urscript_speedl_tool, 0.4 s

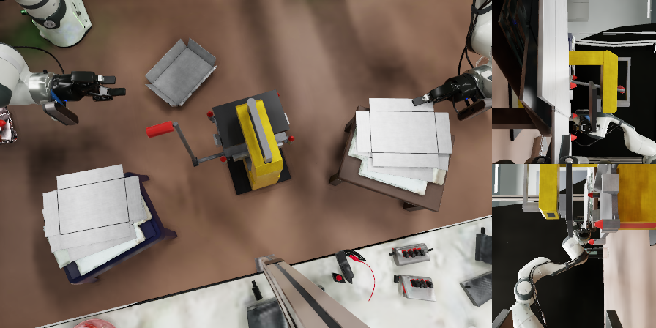R -361 846 405, 100 0 4, 0 100 1, 70. L 504 900 379, -95 0 -32, 0 -100 0, 3. Camera 1078, 0 98 21, 100 0 0

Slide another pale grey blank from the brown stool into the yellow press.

speedl(in_tool([0.000, 0.000, 0.000, 0.00, 0.00, 0.00]), a=5) # right
rq_move(52) # right
speedl(in_tool([-0.216, 0.037, 0.096, -0.02, 0.00, 0.01]), a=5) # left
rq_move(255) # left
